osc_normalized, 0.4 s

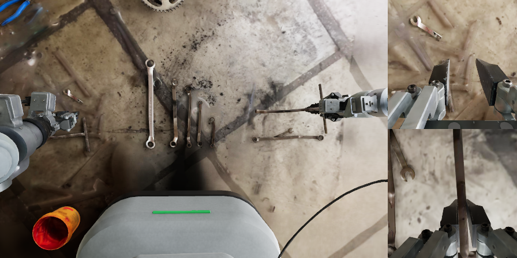R 342 -459 50, -3 28 -96, 100 9 -1, 10. L 312 324 153, 28 0 -96, 0 -100 0, 30. Camera 297 3 789, -4 -6 -100, 1 -100 6

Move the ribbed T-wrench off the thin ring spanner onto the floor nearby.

[0.129, -0.043, -0.181, 0.001, -0.003, 0.000, 1.00, 0.000, 0.000, 0.000, 0.000, 0.000, 0.000, 0.40]
